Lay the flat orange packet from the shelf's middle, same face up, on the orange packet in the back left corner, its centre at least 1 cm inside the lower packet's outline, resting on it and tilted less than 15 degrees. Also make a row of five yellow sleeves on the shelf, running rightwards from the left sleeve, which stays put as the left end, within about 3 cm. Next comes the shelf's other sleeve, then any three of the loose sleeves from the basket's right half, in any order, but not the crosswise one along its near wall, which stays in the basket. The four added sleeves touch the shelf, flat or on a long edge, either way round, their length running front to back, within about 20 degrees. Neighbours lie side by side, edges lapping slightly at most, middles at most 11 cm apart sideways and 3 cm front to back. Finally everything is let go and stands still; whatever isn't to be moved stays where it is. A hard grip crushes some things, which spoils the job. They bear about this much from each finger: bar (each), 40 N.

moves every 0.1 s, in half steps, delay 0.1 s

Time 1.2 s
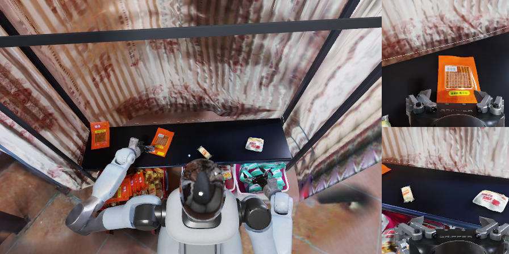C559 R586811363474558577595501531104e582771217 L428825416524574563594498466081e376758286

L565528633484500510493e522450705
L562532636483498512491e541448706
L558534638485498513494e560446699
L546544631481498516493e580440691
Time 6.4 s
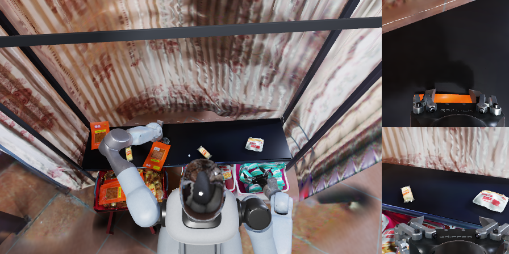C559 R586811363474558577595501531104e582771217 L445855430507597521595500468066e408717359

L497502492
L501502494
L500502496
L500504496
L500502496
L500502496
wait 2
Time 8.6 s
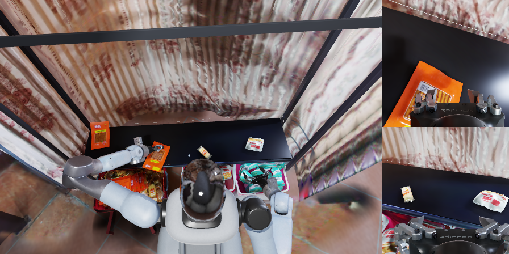C559 R586811363474558577595501531104e582771217 L442838410537577552589455503060e376716320

L494486411516470461500
L490490404514470462500
L486494405514468462495
L488492405515468463495
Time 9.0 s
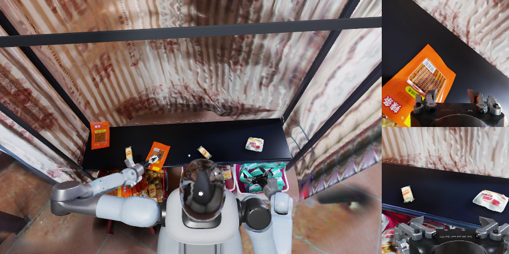C559 R586811363474558577595501531104e582771217 L440834393542557571571431513060e369722298

L487498407513470464495
L485502411513470464500
L486512422515470465500
L491526427512472466500e513570561
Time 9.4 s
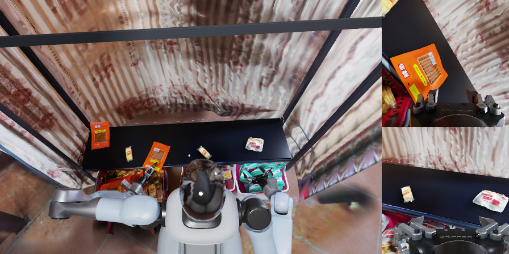C559 R586811363474558577595501531104e582771217 L437830378536535586544412517055e369725295

L494544439512472466500e516606517
L490554455515470465500
L491566473518466462500e529652403
L482578478519458456500e548670368
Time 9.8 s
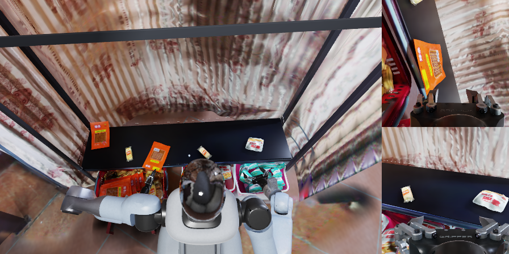C559 R586811363474558577595501531104e582771217 L438835369529520594521403514055e372742298

L475586497514462467495e552652381
L466592510509470480495e554624402
L467566531503482493500e540576439
L479530552501492503500
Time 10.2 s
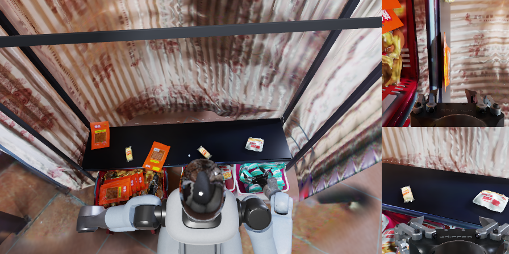C559 R586811363474558577595501531104e582771217 L438849370516509598501400509051e379765285

L493502561
L503500555
L500498538e511516477
L499498526e513514464
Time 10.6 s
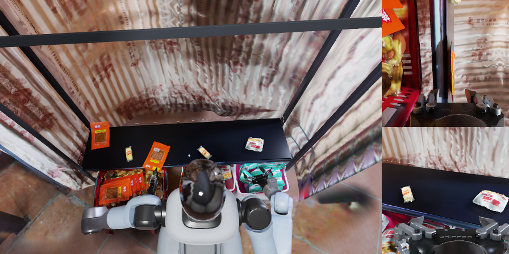C559 R586811363474558577595501531104e582771217 L438851380514509599502400509051e382769283

L490502511
L493502505
L496500503
L497500501
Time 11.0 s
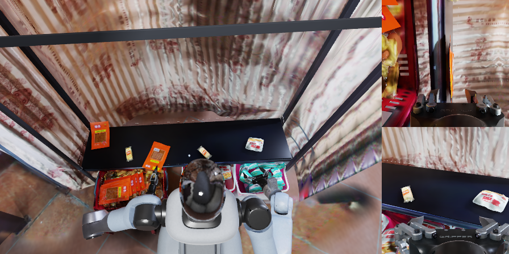C559 R586811363474558577595501531104e582771217 L437851382514509599502400509051e383771280

L496500503
L496500503
hold
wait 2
L500500500500500500460
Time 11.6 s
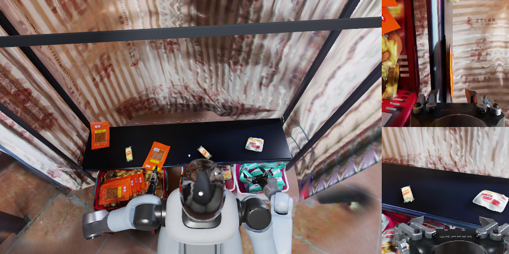C559 R586811363474558577595501531104e582771217 L437851382513509599502400508051e383771280

L500498500500500500460
L500498500500500500460
L500498500500500500478e507506472
L500498500500500500493e507506466
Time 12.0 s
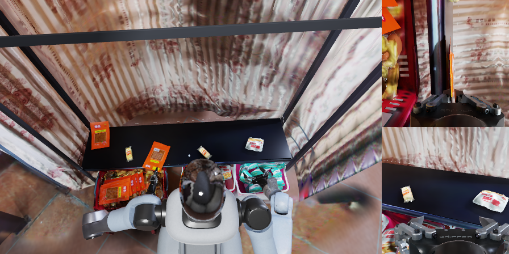C559 R586811363474558577595501531104e582771217 L437851382514509599502400508005e383771279

L496498498
hold
hold
hold
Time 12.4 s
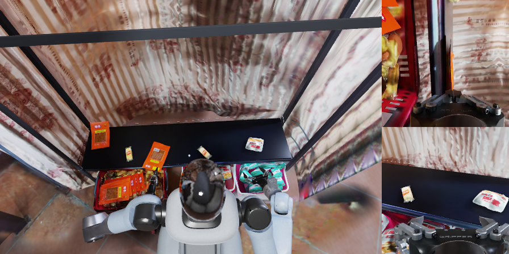C559 R586811363474558577595501531104e582771217 L437851382513509599502400509002e384771276

hold
hold
hold
L498484499
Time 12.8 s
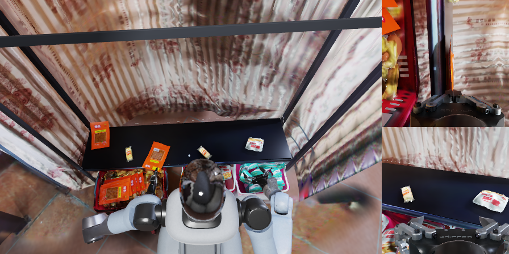C559 R586811363474558577595501531104e582771217 L437851382513509599502400509002e384771275

L496468500
L485442504
L477424507e471442477
L456426512500498500499e473440474
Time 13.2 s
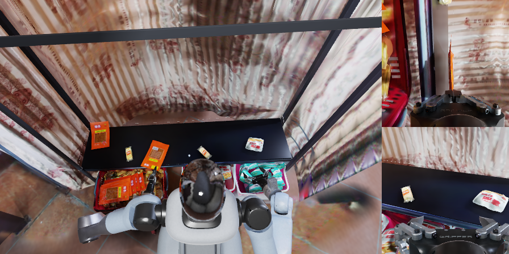C559 R586811363474558577595501531104e582771217 L435843382514509599502400509002e380765275

L439436517501494498499
L408462529498490499499
L391478539497488501499
L375492544498486504499e497480479
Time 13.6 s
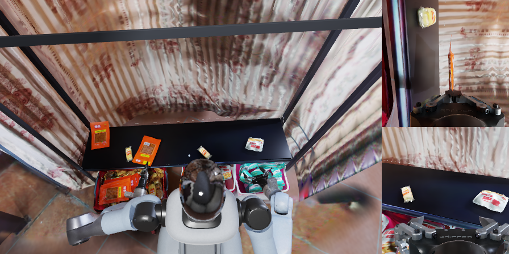C559 R586811363474558577595501531104e582771217 L421833387509510599500401510002e375755273

L368498545498486504499e505496467
L359500541499484502499
L359500544499484502499
L363500545498486504499e510516485
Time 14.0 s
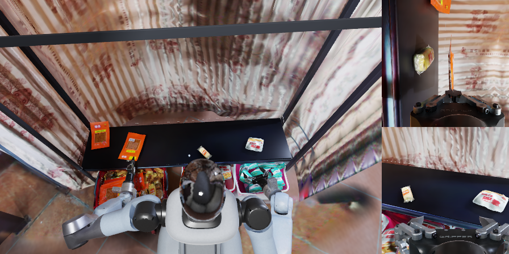C559 R586811363474558577595501531104e582771217 L396833396499512599499401512002e375753270

L362496547498486504499e517530477
L353496543499482502499
L355498544499484502499
L360496548499484502499e522550504
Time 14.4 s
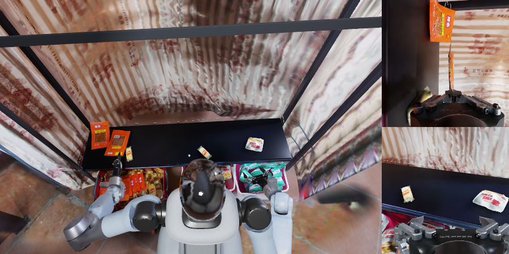C559 R586811363474558577595501531104e582771217 L370834405491514599498401514002e377757269

L358496547498484504499e531564506
L374506537499484502499
L392518531499486502499
L431532520500492500499e534560532
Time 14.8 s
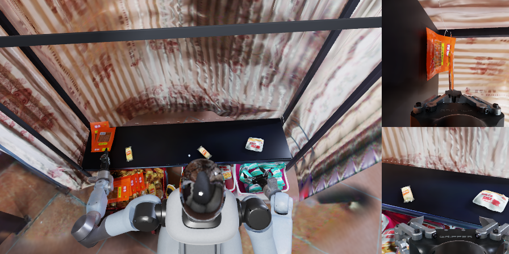C559 R586811363474558577595501531104e582771217 L346835413482515597498401515002e382767272

L455540510e537560529
L464534505
L469526505
L479522501
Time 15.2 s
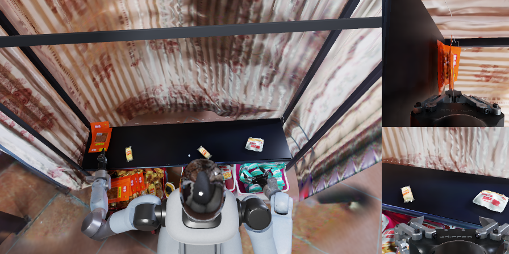C559 R586811363474558577595501531104e582771217 L339842416480515597497401515002e387776278

L487520498
L492512498
L495510497
L496508498
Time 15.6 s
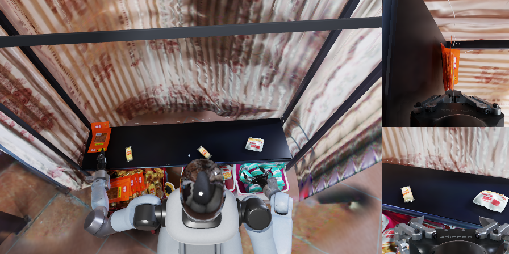C559 R586811363474558577595501531104e582771217 L338844416480514597497401514002e388778280

L497508496
L497508496
L497508496
L497508496
L497506496
L497506496
L499504497
L499504497
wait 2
L501504498496500500521
L501504498494500499521
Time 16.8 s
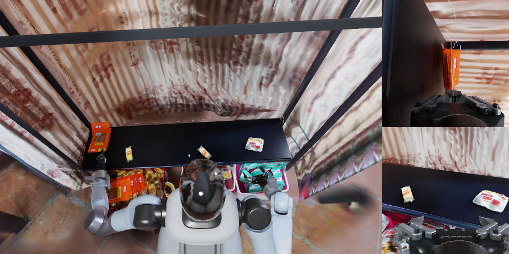C559 R586811363474558577595501531104e582771217 L337845416479516596497401516004e388778281

L503496504495500497536
L500488509495500497525
L500484509496500498518
L501484507496500500507
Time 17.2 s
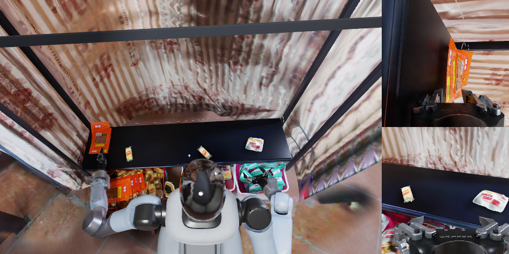C559 R586811363474558577595501531104e582771217 L337847415479523595495403522039e387776279

L503486508
L503486508e504506495
L501488507e506508496
L499486506
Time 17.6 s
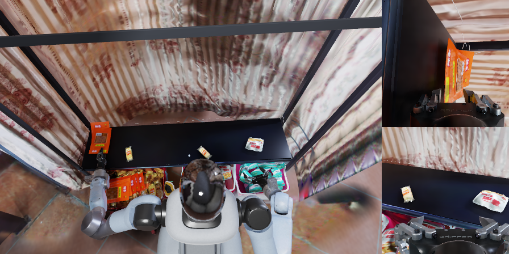C559 R586811363474558577595501531104e582771217 L337847415479525594496403525043e387776278

L499486506
L502490505
L503496504
hold
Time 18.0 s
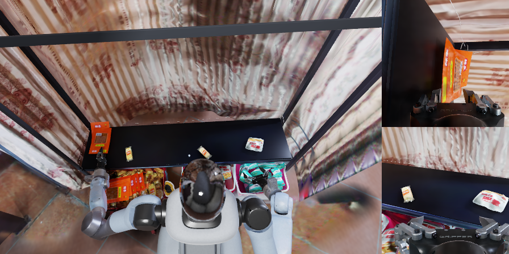C559 R586811363474558577595501531104e582771217 L337846416479524595496403524043e387776278

hold
hold
L511500492
L521500484
L542500467
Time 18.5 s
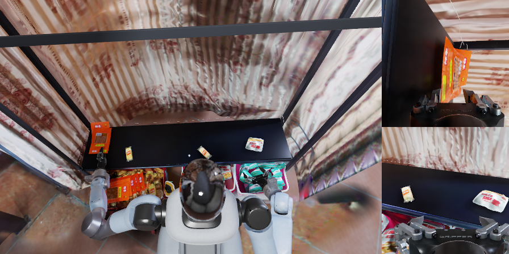C559 R586811363474558577595501531104e582771217 L338846415479524595496403524043e387776276

L556500456
L573490457e511494430
L582478464e516494430
L592442488
